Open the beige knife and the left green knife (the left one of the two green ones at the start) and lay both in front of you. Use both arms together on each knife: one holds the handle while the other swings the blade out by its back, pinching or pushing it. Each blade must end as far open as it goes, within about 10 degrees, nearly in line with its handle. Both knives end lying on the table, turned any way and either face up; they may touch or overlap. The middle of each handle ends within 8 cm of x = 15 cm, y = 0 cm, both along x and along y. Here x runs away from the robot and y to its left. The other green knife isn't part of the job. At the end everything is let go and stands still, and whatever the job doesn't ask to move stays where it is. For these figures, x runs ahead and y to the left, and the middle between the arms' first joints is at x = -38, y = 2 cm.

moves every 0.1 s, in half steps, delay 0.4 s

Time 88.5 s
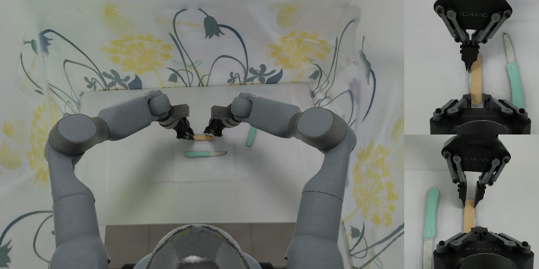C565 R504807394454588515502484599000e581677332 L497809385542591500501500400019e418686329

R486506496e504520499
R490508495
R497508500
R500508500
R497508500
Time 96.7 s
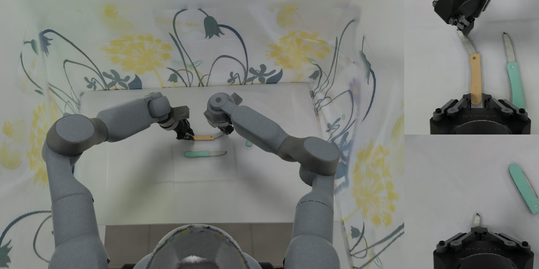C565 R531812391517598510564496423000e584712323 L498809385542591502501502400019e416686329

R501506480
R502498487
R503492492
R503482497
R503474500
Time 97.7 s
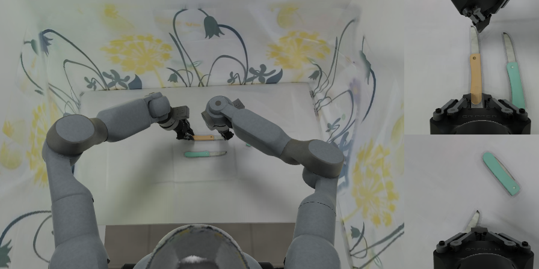C565 R531808385518598506553496415000e586713322 L498809385542591502501502400019e416686329

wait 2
R500496500 L500500500500500500515
R500492500 L500500500500500500515
R499486501 L500500500500500500512
R499482501
R499476501 L500488500
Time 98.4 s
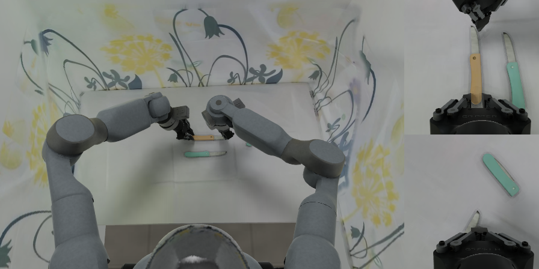C565 R531808385518598506553496415000e587712322 L498809385542591502501502400020e416686329

R501472501 L500476500
R506468500500500500521 L494462500
R511466498500500500521 L490454495
R525466491500500500535 L478448487
R533470486501500501524 L473450484
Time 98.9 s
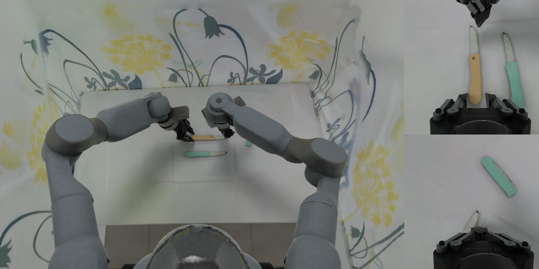C565 R531804385518598506553495415000e588710322 L497808385542591502501502400032e415685328

R533476489501500501514 L473460484
R517486492 L486478488e475492487
R512488495 L488482489e477496489
R515490492 L489478488
R517488495 L488476492
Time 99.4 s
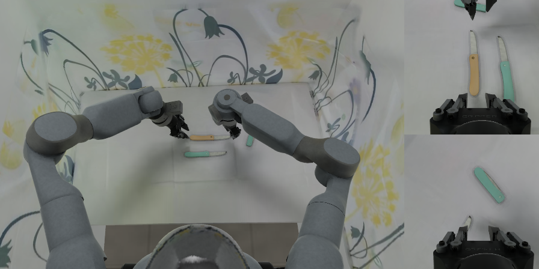C565 R537796383518598506552496415038e594707321 L492797383542591503501502400032e408677326

R513490496 L490480495
R510492496 L492484494
R510494496 L490486495
R509494495e508484500 L492486497
R507492496e508482500 L492488497
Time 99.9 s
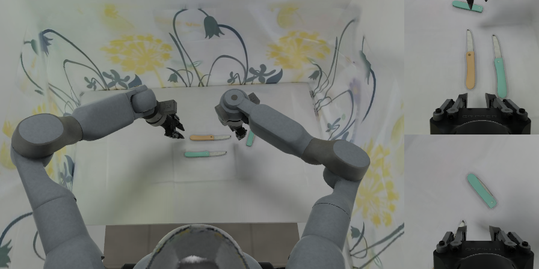C565 R541792381518598506552496415040e599705319 L488792381542591502501502400032e403674323

R510494499 L493488495
R507498499 L495492497
L499496499
hold
hold
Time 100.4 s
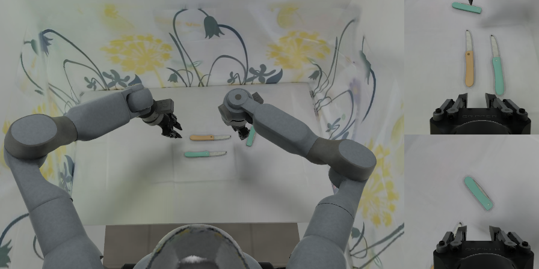C565 R543791380517598506552496415040e601703318 L486789380542591502501502400032e401673321

hold
hold
hold
hold
hold
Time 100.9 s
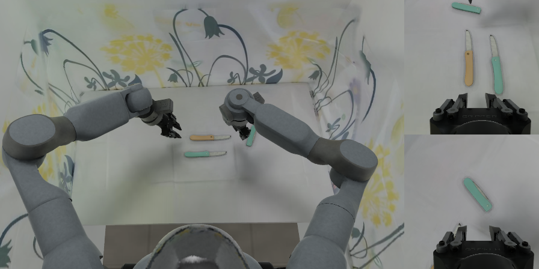C565 R543790380517598506552496415040e602702318 L485789380542591502501502400032e400672321

hold
hold
hold
hold
hold
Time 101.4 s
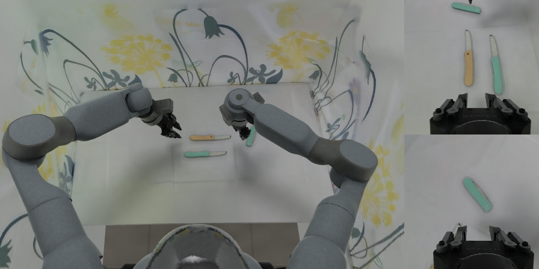C565 R544791380518598506553496415040e602702318 L485789380542591502501502400032e400672321

hold
hold
hold
hold
hold
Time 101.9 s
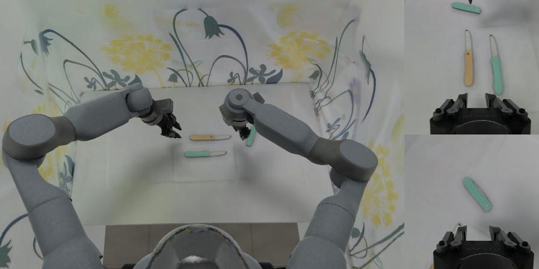C565 R544791380518598506553496415040e602702318 L485789380542591502501502400032e400672321

done
